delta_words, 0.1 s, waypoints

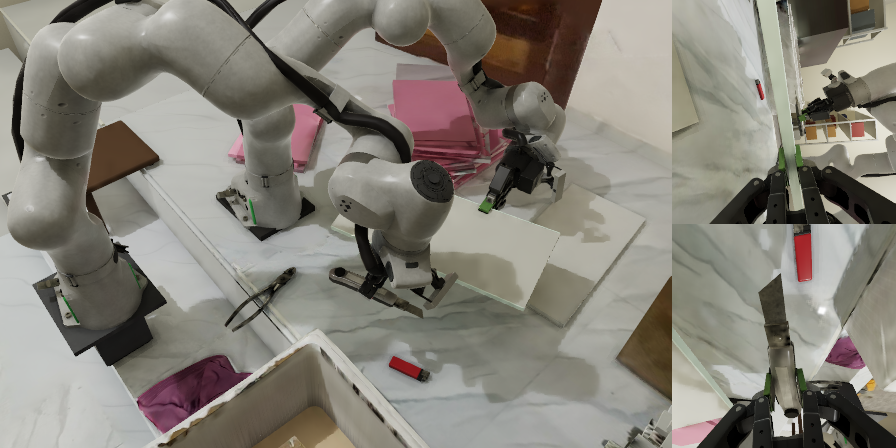R 68 819 663, -20 95 22, -53 9 -84, 30. L 325 812 873, -60 18 -78, -12 -98 -14, 12. Camera 970, 0 70 71, 100 0 0

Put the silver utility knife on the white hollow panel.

R near 1 tipaway 0 close 30 L left 35 down 22 near 43 tipaway 3 cw 7 tipright 1 close 12
